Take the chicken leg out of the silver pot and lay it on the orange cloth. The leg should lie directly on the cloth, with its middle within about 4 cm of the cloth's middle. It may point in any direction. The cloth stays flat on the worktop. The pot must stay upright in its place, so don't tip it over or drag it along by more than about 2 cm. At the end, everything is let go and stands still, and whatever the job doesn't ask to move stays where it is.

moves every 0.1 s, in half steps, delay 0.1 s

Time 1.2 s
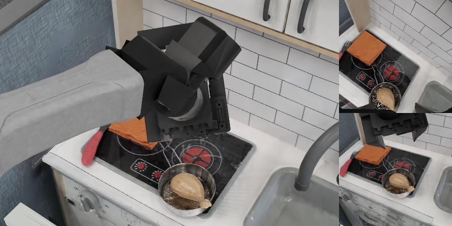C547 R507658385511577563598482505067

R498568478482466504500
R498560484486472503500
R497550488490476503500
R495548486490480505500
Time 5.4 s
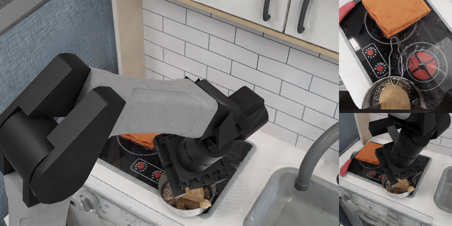C547 R506693382477588541591504542044

R501488508501498494490
R502472504503500494490
R504448502507502489490
R504424502512506485490
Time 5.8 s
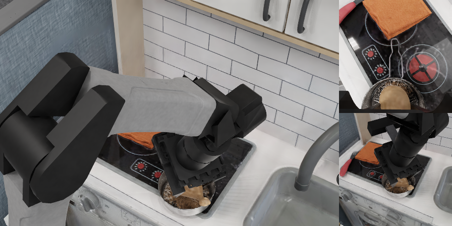C547 R506692383477588541590504543044

R509406505516508480490
R506404503518508480490
R502434500511508487490
R502458500507506493490
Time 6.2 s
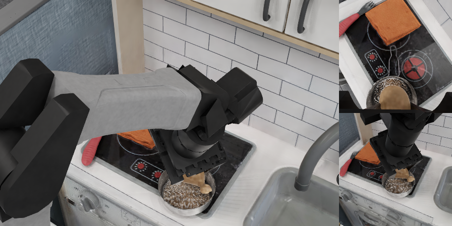C547 R506682384484587547590493542044

R502474498504506496490
R502478498502506498490
R502478498502506498490
R502478498502506498490
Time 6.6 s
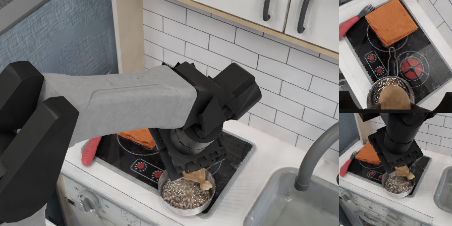C547 R506681383485586548591492541044

R504478502504504496490
R504480502504502496490
R504488502
R504494502
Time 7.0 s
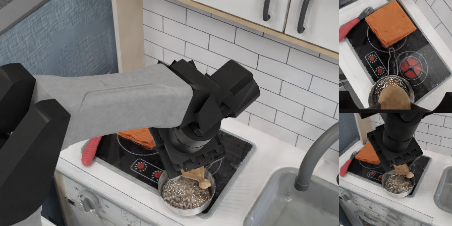C547 R506679383487586549591491540044

R504496504
R504496504
R504496504
R504496502
R502498502
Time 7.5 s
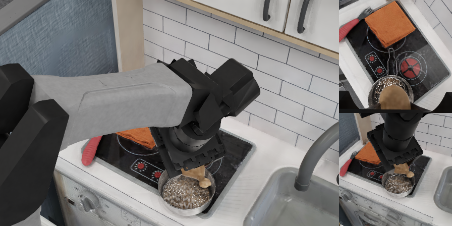C547 R506678383488586549591491540044

hold
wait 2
R490500521504506502490
R482498540508514503490
R468498564511520509490
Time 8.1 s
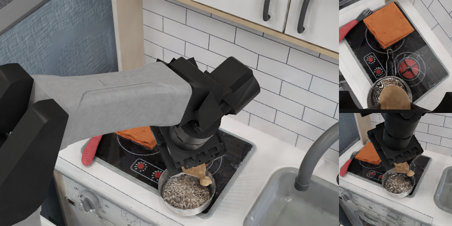C547 R507677387490585552592488538044

R453500567512526515490
R457506547508524515490
R454512543506528519490
R451518547506530519490
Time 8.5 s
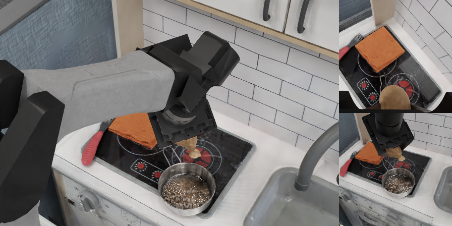C547 R503675398493580560595486529044

R445518554506530519490
R441524554506532523490
R445532552504534524490
R452538543502534524490
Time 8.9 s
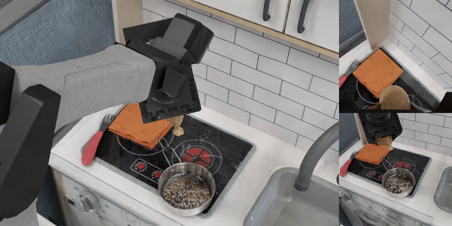C547 R498672411497573569598488517044

R452550543500534524490
R453564547498534524490
R461570528494526523490
R462582520486520520490
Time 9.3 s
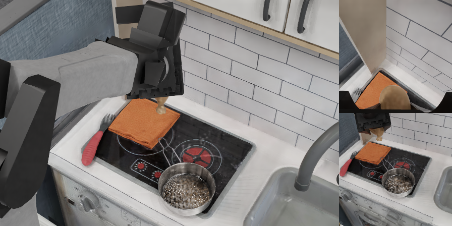C547 R492671423503565576600493503044

R468588519484514516490
R472594519483508512490
R479592514485504510490
R490576505488504505490
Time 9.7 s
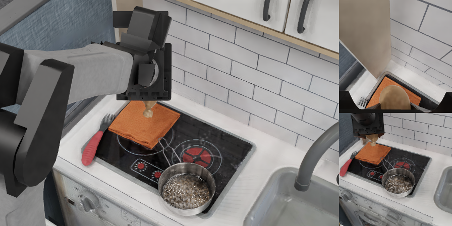C547 R487680428502569573600499498044

R492570499490502505490
R491562493490502505490
R488562485488500505490
R486558481488500505514
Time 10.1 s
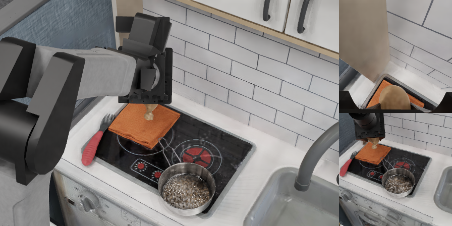C547 R488684431503568573600499497043

R486554481488500505513
R486552479488500505512
R484552480488500505500
R484552480486500505500
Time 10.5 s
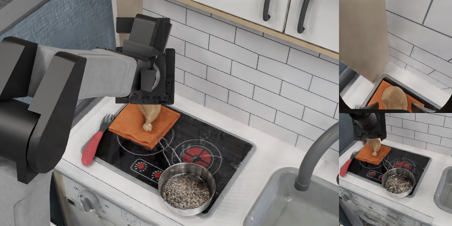C547 R488685431504568573600499496055

R484552478486500505500
R488522479492500505519
R492482485500500502519
R494428483508502497507
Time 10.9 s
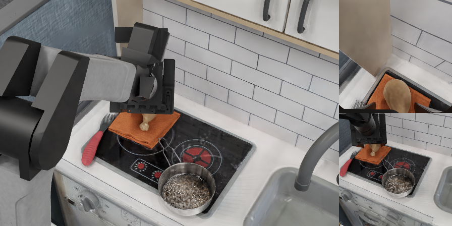C547 R486690428502572570600501496071

R493386475514502495500
R491366467517502494500
R488370461517500494500
R493416473512500497500
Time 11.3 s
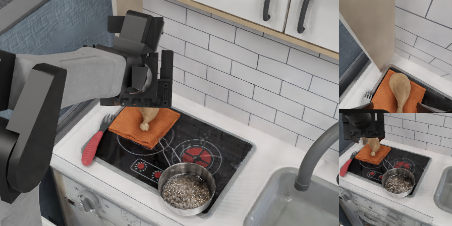C547 R484678423503571571600500496074

R499454486508500497500
R499480494
R501484494
R502484496
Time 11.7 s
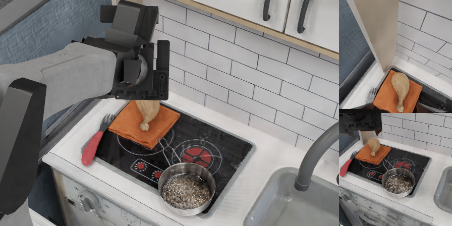C547 R483672421504569572600499495074

R502484496
R500484496
R500484498
R500490498
hold
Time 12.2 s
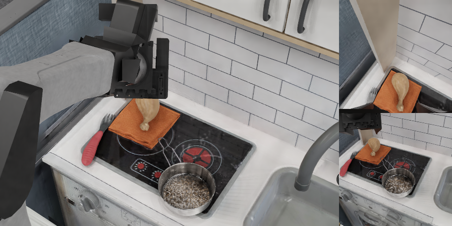C547 R483670420504568573600499495074

hold
hold
hold
hold
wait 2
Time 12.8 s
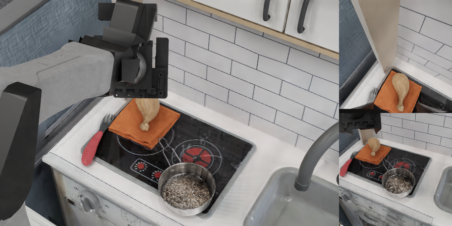C547 R483670420504568574600499496074

hold
hold
hold
hold
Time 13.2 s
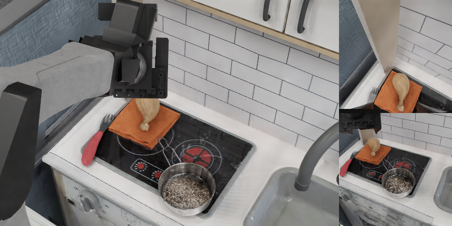C547 R483670420504568574600499496074

hold
hold
hold
hold
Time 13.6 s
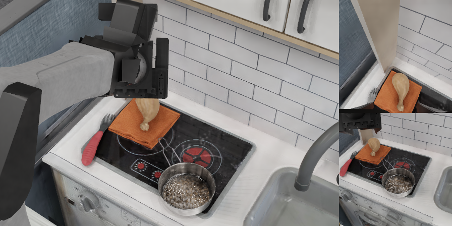C547 R483670420504568574600499496074

done
